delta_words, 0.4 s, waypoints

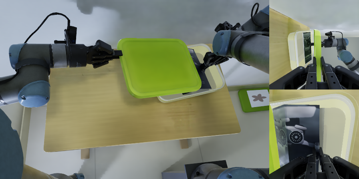R 341 701 419, -41 90 -11, 88 43 23, 9. L -26 565 377, 93 26 24, 26 -96 6, 11. Camera 753, 5 92 40, 100 -5 0

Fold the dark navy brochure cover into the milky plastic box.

R right 0 close 9 L right 19 down 71 away 3 tipaway 0 close 11
